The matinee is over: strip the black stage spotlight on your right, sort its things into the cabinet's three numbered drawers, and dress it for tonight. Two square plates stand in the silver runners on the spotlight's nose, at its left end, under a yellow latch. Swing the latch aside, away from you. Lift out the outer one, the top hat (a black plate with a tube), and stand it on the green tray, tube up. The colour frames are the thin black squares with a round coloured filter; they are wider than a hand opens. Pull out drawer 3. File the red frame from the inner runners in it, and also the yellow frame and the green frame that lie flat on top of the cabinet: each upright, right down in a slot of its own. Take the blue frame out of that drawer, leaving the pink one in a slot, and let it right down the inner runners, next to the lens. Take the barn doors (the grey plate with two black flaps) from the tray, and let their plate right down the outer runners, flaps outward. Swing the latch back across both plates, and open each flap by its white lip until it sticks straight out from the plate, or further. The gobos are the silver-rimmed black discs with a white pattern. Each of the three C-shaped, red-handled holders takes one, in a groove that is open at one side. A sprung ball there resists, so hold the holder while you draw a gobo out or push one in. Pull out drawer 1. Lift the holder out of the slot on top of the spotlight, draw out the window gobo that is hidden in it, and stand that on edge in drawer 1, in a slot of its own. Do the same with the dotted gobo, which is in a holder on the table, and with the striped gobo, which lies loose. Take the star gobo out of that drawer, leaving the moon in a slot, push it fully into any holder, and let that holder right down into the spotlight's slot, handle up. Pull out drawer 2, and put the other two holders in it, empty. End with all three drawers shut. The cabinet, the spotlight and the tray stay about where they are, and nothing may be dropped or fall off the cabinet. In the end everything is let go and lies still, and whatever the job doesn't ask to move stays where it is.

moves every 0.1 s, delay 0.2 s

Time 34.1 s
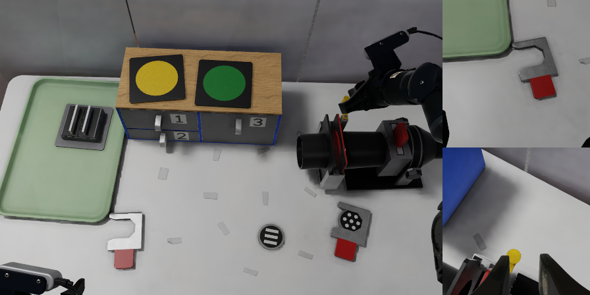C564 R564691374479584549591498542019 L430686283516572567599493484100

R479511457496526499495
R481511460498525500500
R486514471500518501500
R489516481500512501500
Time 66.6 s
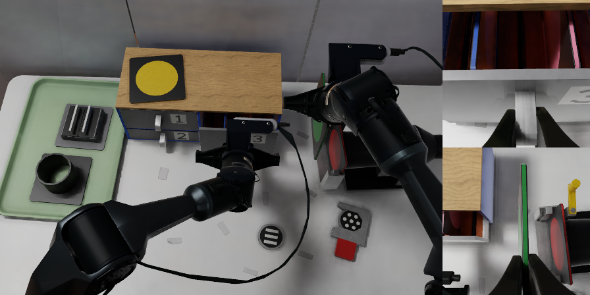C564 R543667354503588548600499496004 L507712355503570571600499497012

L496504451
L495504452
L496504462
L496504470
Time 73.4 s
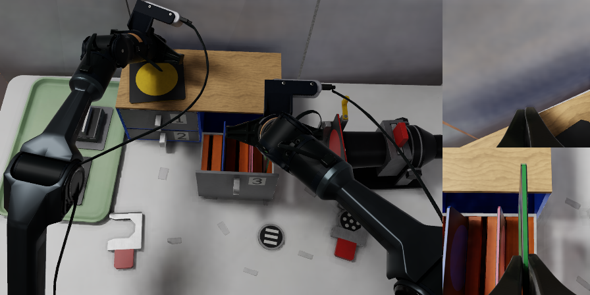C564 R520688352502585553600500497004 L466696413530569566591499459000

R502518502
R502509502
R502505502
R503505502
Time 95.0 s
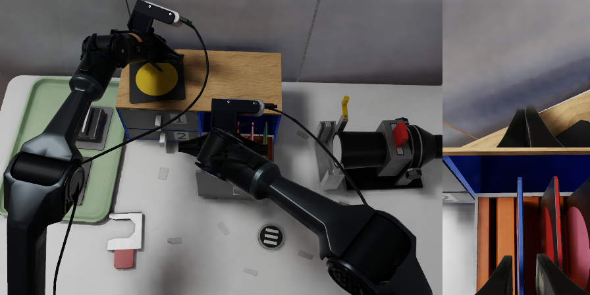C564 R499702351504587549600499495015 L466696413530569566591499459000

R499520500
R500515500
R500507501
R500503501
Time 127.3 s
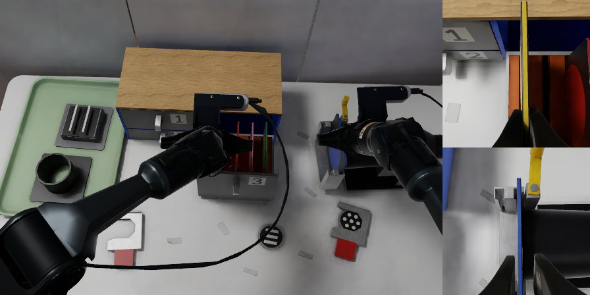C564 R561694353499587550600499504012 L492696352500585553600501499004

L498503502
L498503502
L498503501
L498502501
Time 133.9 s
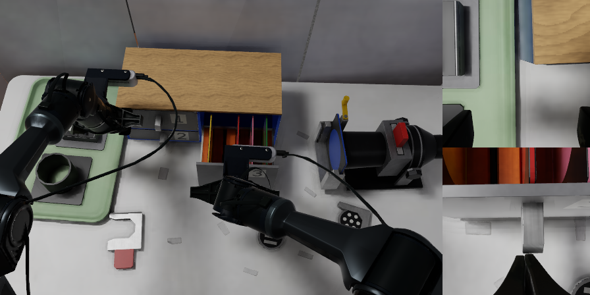C564 R504713335503591540600500495000 L434711366506596528600496492077

R507499554 L449528537505500504512
R507499550 L462521534506497504506
R506499547 L474515528505497504500
R506499537 L487505518504498503500
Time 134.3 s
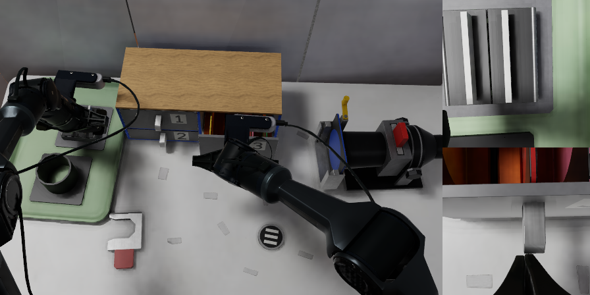C564 R505713351503591541600500494000 L417723375505596528600498492098

R506499529 L494499512504499502500
R506499520 L498496508504499500500
R505499514 L499495507503500500500
R505499510 L500496506
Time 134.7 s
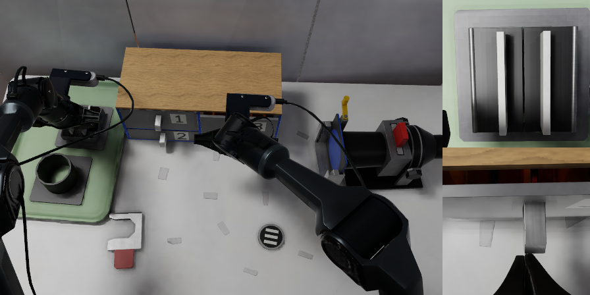C564 R505713360503591541600500494000 L414725378502596529600501492098

R505500508 L501496506
R505500507 L501497505
R505499507 L500498504
R505500507 L500499502
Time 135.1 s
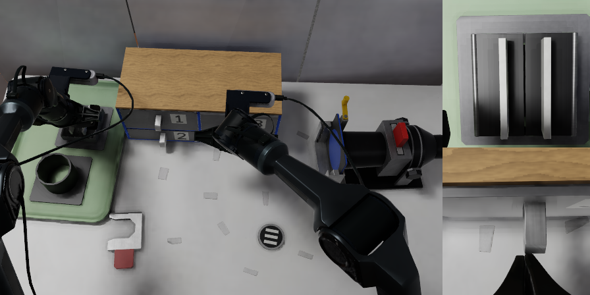C564 R505713361503591540600499494000 L414724379501595530600501492098

R505500507
R505500506
R505500505
R504499504
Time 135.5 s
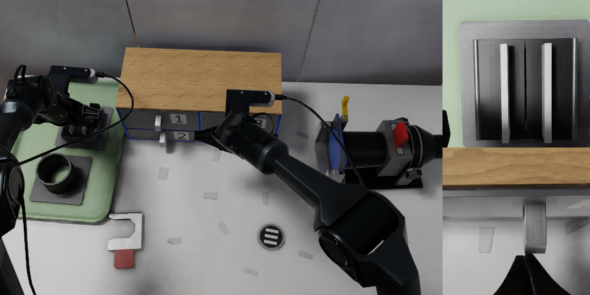C564 R505713361503591541600499495000 L414724379501595531600501492098

R504500503
R504500502
R503500493 L501505502
R503500484 L501511504
R503501480 L501518507
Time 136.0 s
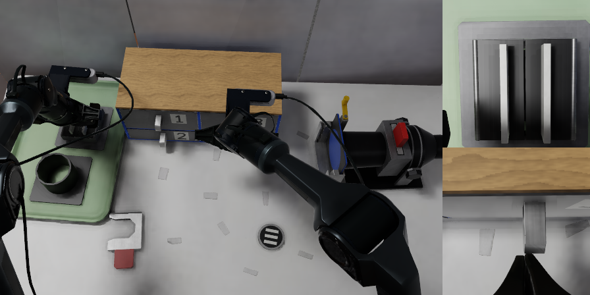C564 R505713361502591541600500495000 L414724379502595531600501492098

R500500477 L500522508
R496499482 L500522509
R493498486 L501521509
R493498488 L501515508
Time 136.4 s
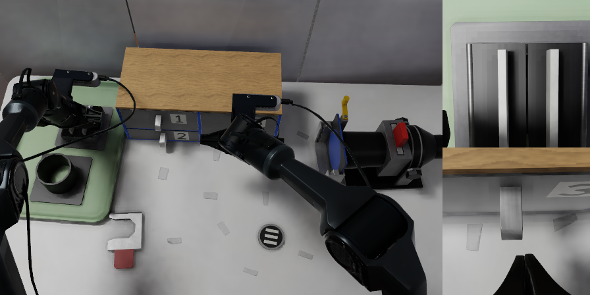C564 R509714359504591542600498494000 L413732381502595530600501493098

R494499489 L501510506
R494499489 L501504504
R494499489 L502501503
R495499491 L502499502
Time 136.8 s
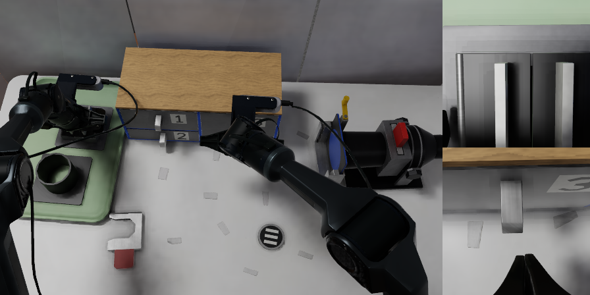C564 R508713358504591542600499494000 L413736383501595530600501493098

R497499495 L502499502
R499500497 L502499502
L502499502
L502500501501501500460
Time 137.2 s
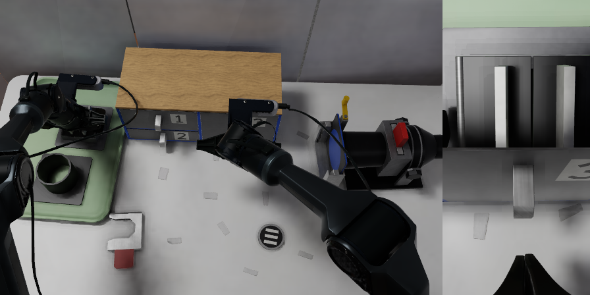C564 R507713356503591542600499495000 L413736383501595531600501493098

L502500500501501500460
L501500500500501500460
L501500499500500500460
L501500499500500500460
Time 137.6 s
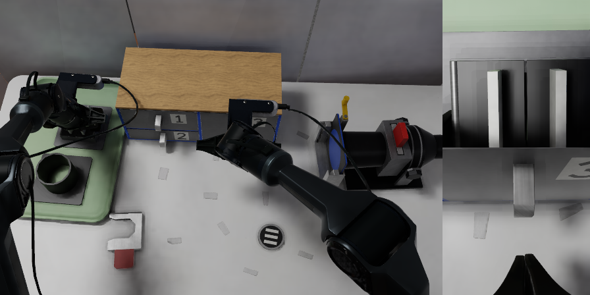C564 R507713356503591542600499495000 L414736383502595531600501492084

L501500499500500500460
hold
hold
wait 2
R506481499502497502514 L500490499
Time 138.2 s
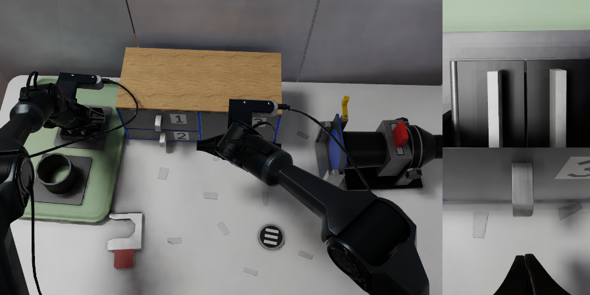C564 R507713356504591542600499495000 L414736383502595531600501493084

R513462497503494503507 L500480499
R520439496506491506506 L500472499
R524427496509490507500 L499465500
R528423495511490507508 L500460501502497497490
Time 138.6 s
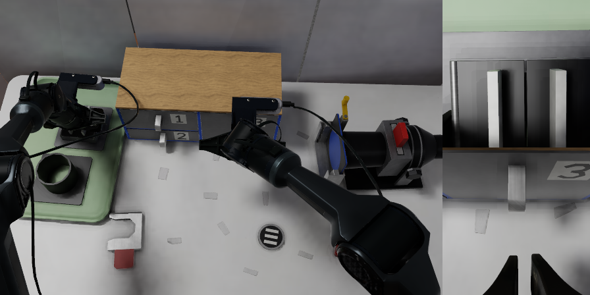C564 R509703354498590544600502500007 L414734382502595530600500492084

R527423494512489508507 L501457500502493493490
R527424493514489508509 L509444494502487484490
R526426493515489508506 L516431489502483477490
R520441495513491506505 L527424487502480473490
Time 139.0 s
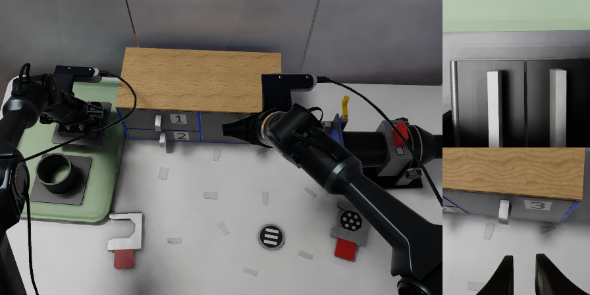C564 R518676352485582555599511511017 L417724381507595529600494496084

R514456498511493504500 L535424486501479472490
R507477501507496502500 L546433485498479472490
R502489503504498501500 L555441484495480473490
R500496505503499501500 L565450485493480474490
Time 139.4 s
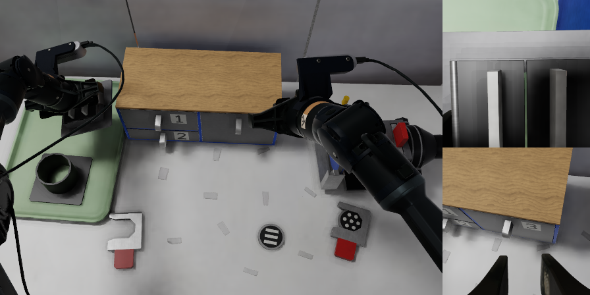C564 R524660349476575562597514520021 L427701377526590535593467518084

R499497505 L570455485492480474490
R499498505 L573461486490479473490
R500497505 L574465486488479472490
R500498504 L576471486484479470490
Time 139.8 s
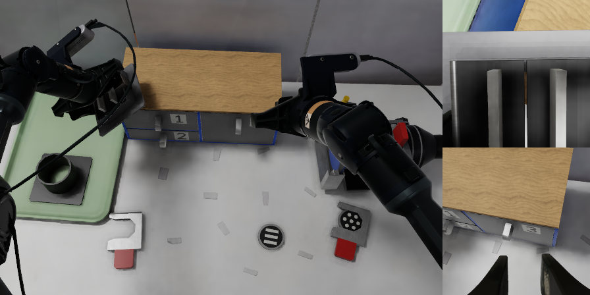C564 R524659349476574563597514521021 L449688373541584534574447541084

R500499502 L576474487482479468490
L576478487479479466490
L576481488476479465490
L576484489474479465490
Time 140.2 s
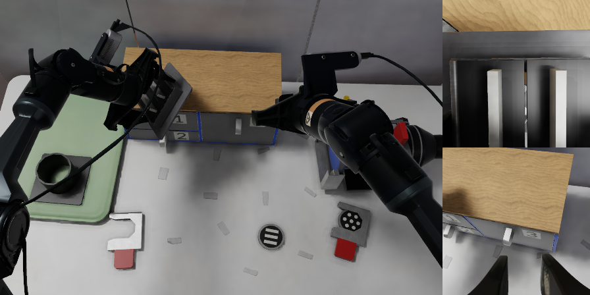C564 R524659350475573564597515521021 L475682367559575529543440567084

L576487491472479465490
L575488491471479467490
L574486491471480468490
L557486493477484475490
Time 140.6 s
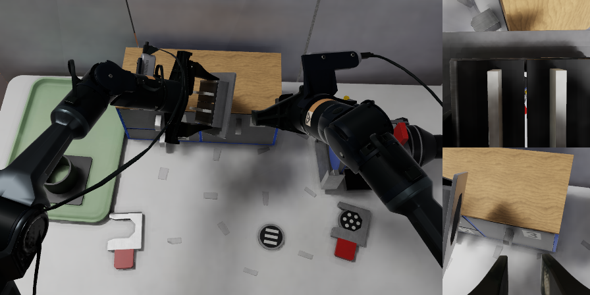C564 R524659350475573564597515521021 L500680362577559525505455589084

L541487495482488481490
L520489500490493489490
L507490502496496493490
L501491503499498496490
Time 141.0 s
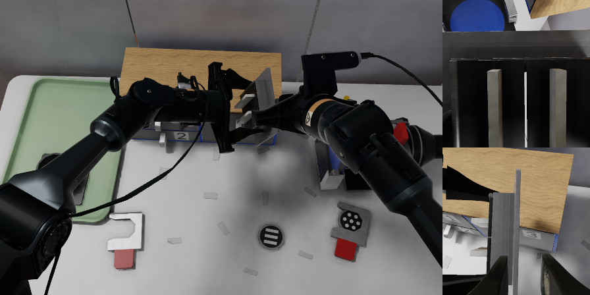C564 R524659350475573564597515521021 L516679359584548525484477596084

L500491503500499497490
L500490502
L500490502
L500491502
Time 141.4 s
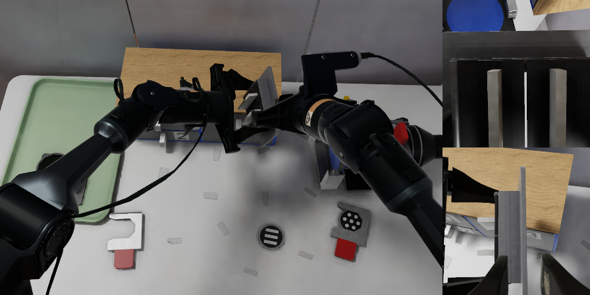C564 R524659350475573564597515521021 L517679360584548526482479596084

L500492502
L499493502
L499495501
L499497500
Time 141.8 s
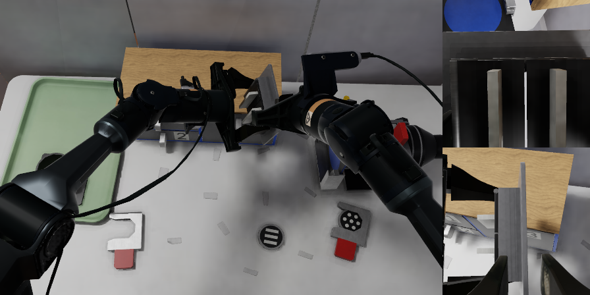C564 R524659350475573564597515521021 L517678360584546527481479596084

L500498499
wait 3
R499505504
R498510508
R496516512500499501500
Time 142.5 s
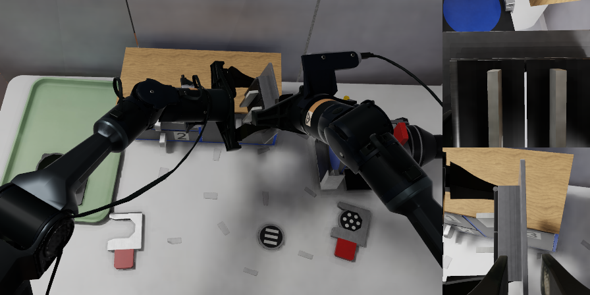C564 R524659350475573564597515521021 L517677360585546527481479596084

R493521515
R493520513
R494515510
R497509506
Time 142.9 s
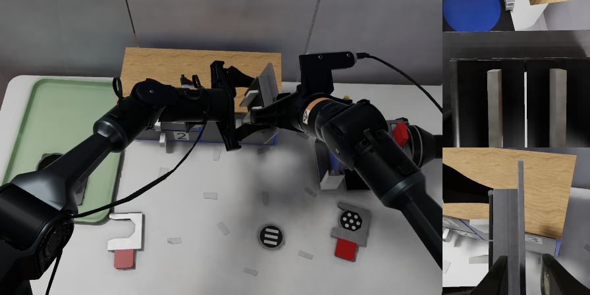C564 R523664354474572564596516522021 L517677360585546527481479596084

R498505504
R499503502
R499504502
R499504502
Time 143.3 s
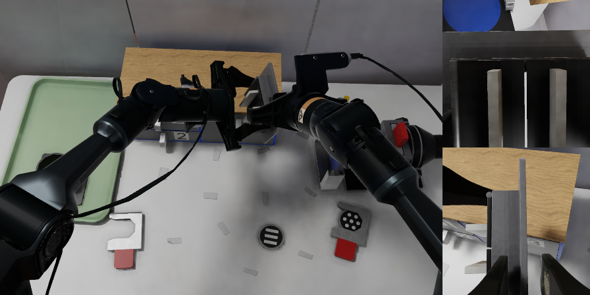C564 R522665355474572564596516522021 L517677360585546527481479596084

R499504502
R499503501
hold
R499500500500500500479
R500500500500500501479
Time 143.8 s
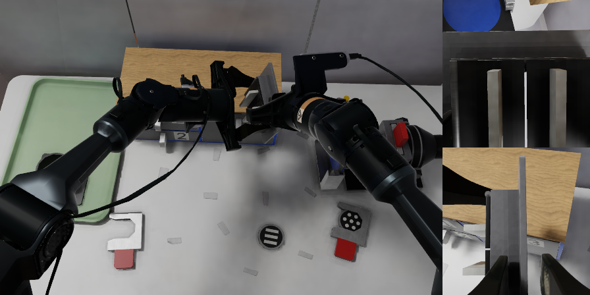C564 R522666356474573563596516522021 L517677360585546527481479596084

R500500500500500501491
hold
hold
hold
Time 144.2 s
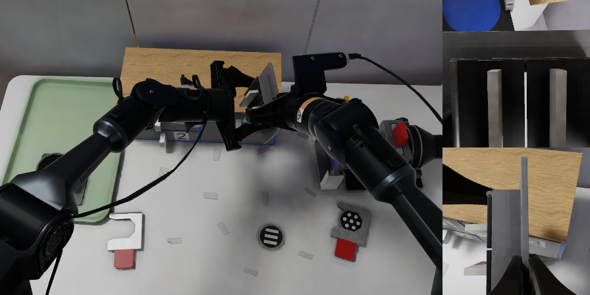C564 R522666356473573563596516522004 L517677360585546527481478596084

hold
hold
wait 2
L500500500500500500516
L500500500500500500516
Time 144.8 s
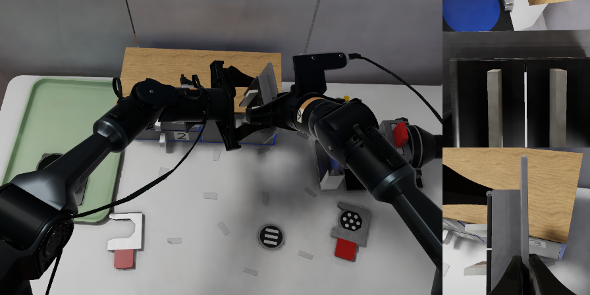C564 R522666356473572563596516522004 L517677360585546527481478596084

L500500500500500500514
R498496501 L500503500
R497493501 L500506501
R497493501 L499506501
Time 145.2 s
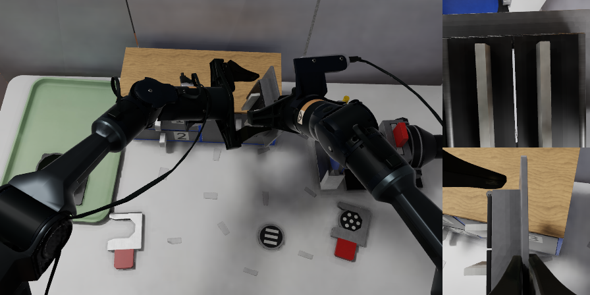C564 R523668355474574562596516521004 L517675360585545527481478596098

R497493501 L499505501
R498494501 L500505500
R499495501 L500505500
R500497501 L491500497
R500498500 L482496494
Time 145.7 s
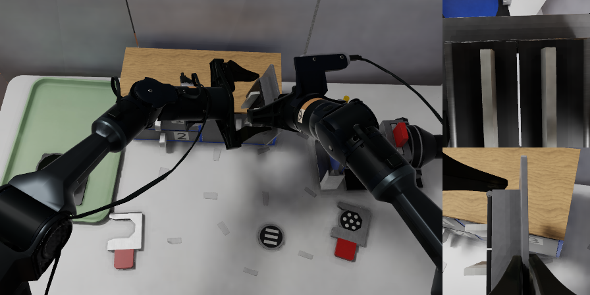C564 R523667356474573563596516522004 L517675360585545527481478596098

L473491490
L469486488501501502500
R516506500497502497497 L470493490507504508500
R531512500494504494497 L473503493512507514500
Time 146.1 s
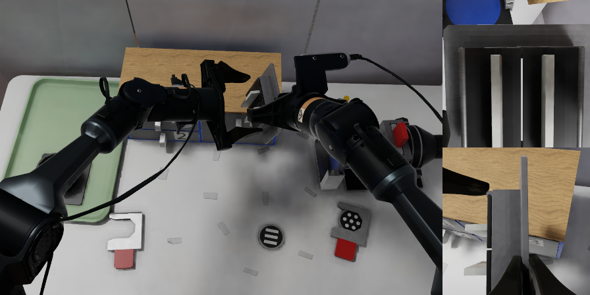C564 R523667356474573563596516522004 L510673358585545527480480596098

R550521499491507490497 L471517497519512523489
R563526498489509488497 L468525500524516530489
R567529495488509487497 L465528502527519535486
R567530494487509487497 L465527504528520536491
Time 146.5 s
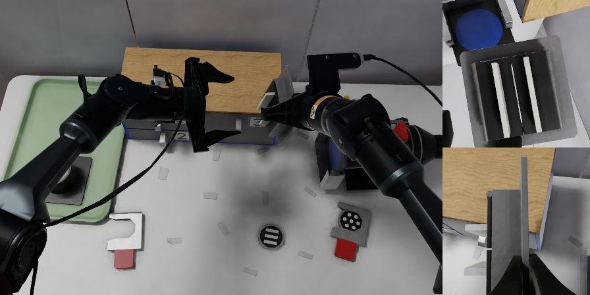C564 R535671357483579559598511514004 L501677357578557526497462592089

R552527494490506490497 L465524506527522536488
R538524494492504492497 L466522507527522536492
R521525495495501495497 L465521508526523537488
R511526496496500496497 L465521508525524537491
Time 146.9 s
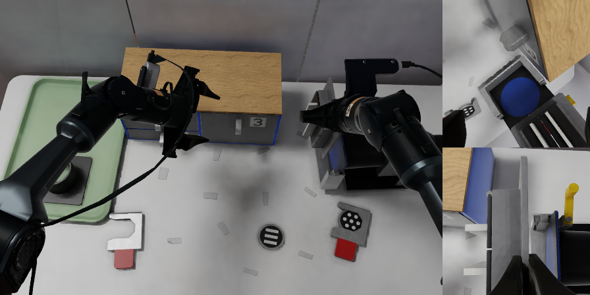C564 R552678356496585552600502504004 L490687358558576528536445575073

R506523497498499497497 L467522508523525538488
R504518499 L468522508522526538492
R504513500 L468522508520527538488
R504509500 L468523509519528538492
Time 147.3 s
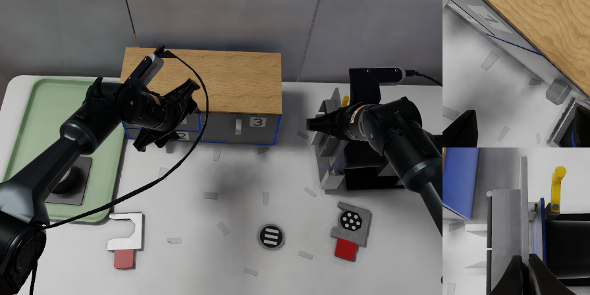C564 R554683355498587550600500504004 L478695361534587535574452547058

R504508499 L469523510517528537488
R504508499 L471523510515528537492
R504508498 L479518509511523529493
R504508498 L486513507508519522500
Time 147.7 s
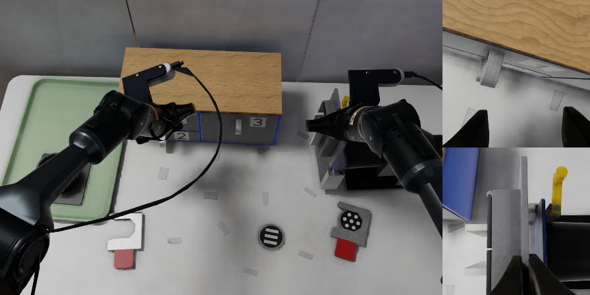C564 R554683355497586551600500504004 L467702363509589545597482515043

R503507499 L495507504505512512500
R502505499 L500503502503508506500
R501502500 L503502500502505502500
L504502500502504501500
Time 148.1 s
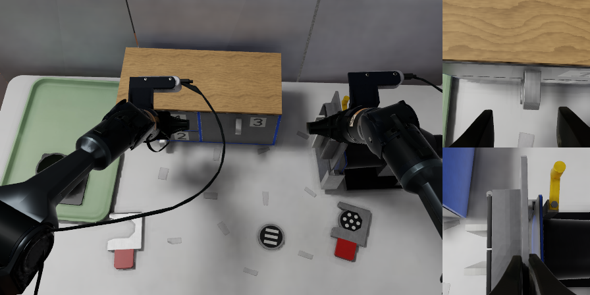C564 R555685354499587549600499504004 L462705365500587549600499501040

L504502500502503501500
L504501500501503501500
L504500500
L502500500
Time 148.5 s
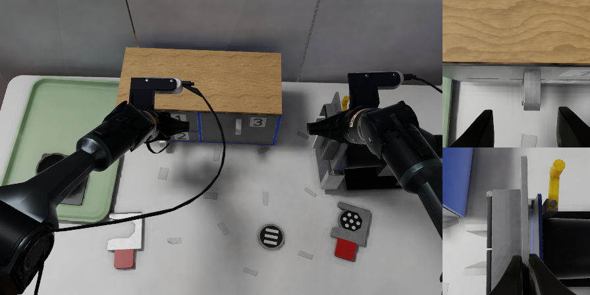C564 R555686354499587549600499504004 L463705365501587550600500499040

hold
hold
hold
hold
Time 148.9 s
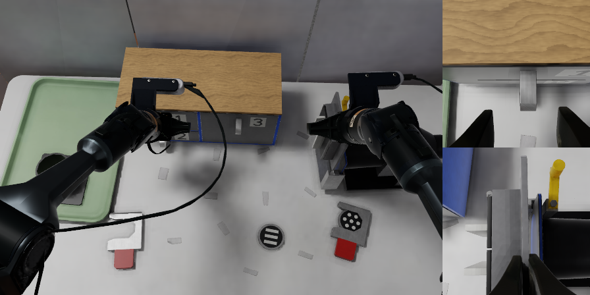C564 R555686354499587549600499504004 L463705365501587550600500498040

R500503500
R500506501
R500507501499500500497
R500508500
R501509500
R500509500
R500510500
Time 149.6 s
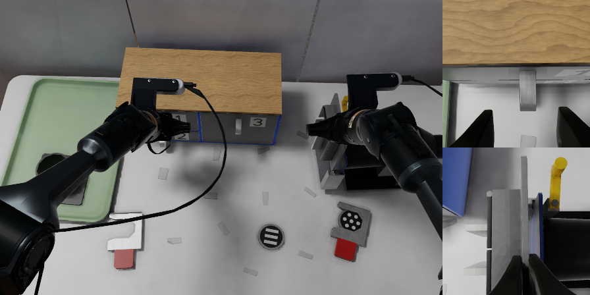C564 R555688355499587549600499504004 L463705365501587550600500498040

R500510499
R500510499
R500510500
R500510500
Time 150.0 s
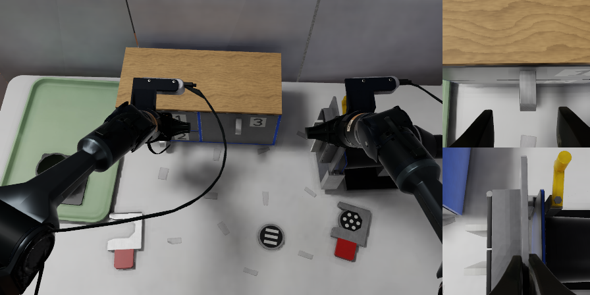C564 R555691355498587549600499505004 L463705365501587550600500498040

R500510500
R500510500
R501510499
R501510499
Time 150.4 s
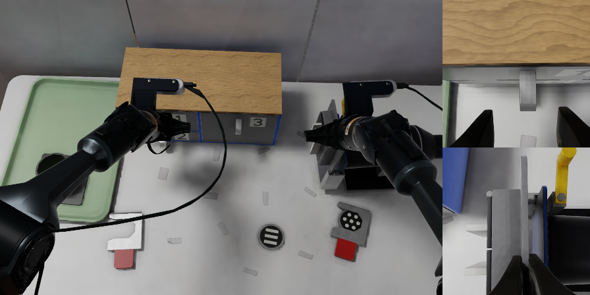C564 R555694355499587549600499505004 L463705365501587550600500498040

R501510499
R500510500
R500510500
R500510500
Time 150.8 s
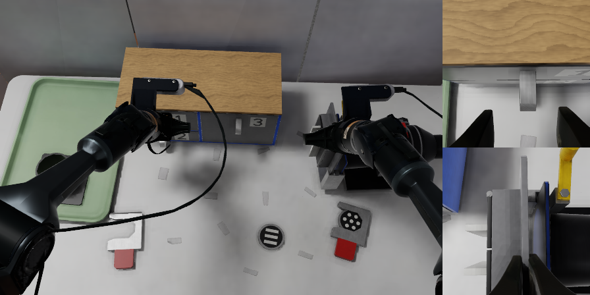C564 R555697355498587549600499505004 L463705365501587550600500498040

R500510499
R501510499
R501510499
R501511499
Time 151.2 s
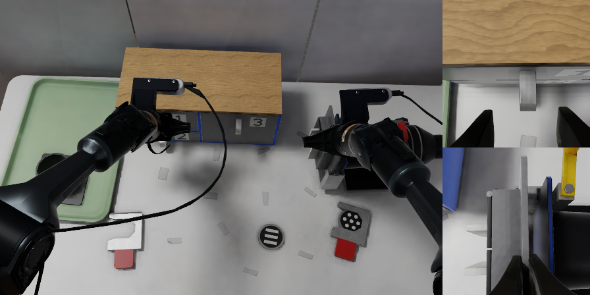C564 R555699355499587549600499505004 L463705365501587550600500498040

R500511499
R500511500
R501510500
R501510499
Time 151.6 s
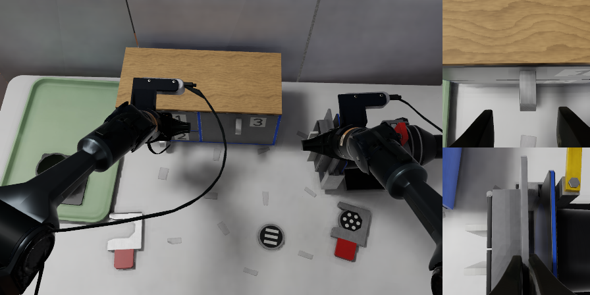C564 R555703355499587549600499505004 L463705365501587550600500498040

R500510499
R501510499
R501510499
R500509499
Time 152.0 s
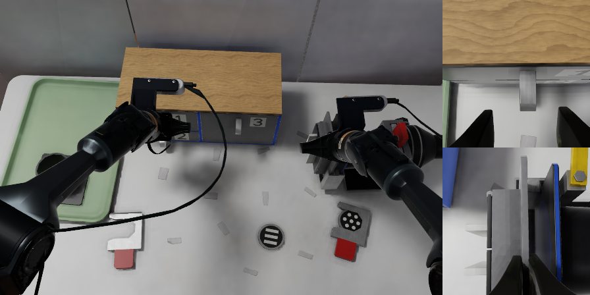C564 R555706355499587549600499505004 L463705365501587550600500498040

R501507499
R501504499
R500503499
R501502499
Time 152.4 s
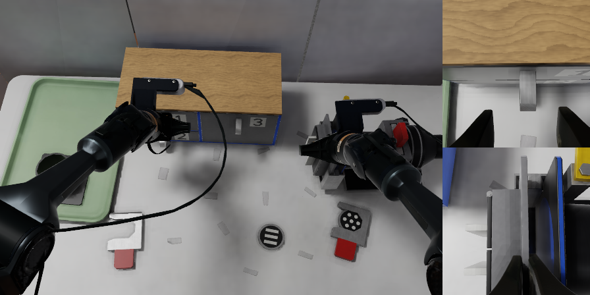C564 R555707355499587549600499505004 L463705365501587550600500498040

R501502499
R501502499
R500502499
R500502499
R500502499500501500514
R501502499499501500508
R500502499
R501503498
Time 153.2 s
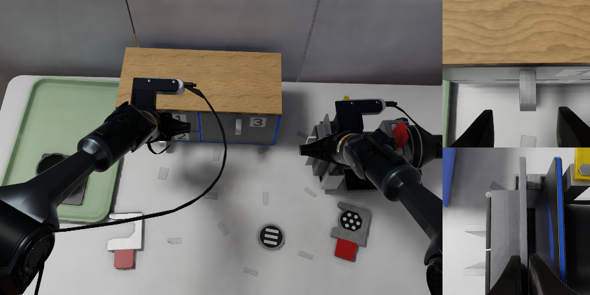C564 R555707355499586550600499504013 L463705365501587550600500498040

R501503498
R500502498
R500489497
R500477495
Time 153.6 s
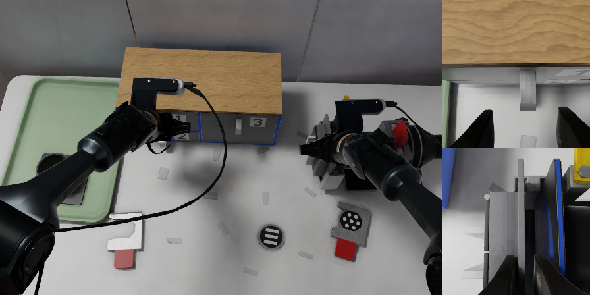C564 R555707355499587550600499504012 L463705365501587550600500498040

R500465495
R499455496502499500500
R498462500502497500500
R499472502502496500500
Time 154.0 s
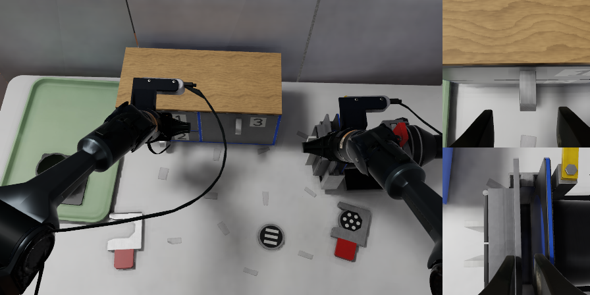C564 R556700354500588547600498503012 L463705365501587550600500498040

R502483511500490500500
R507487520499486499500
R512489531499479499509
R514493536498474499509
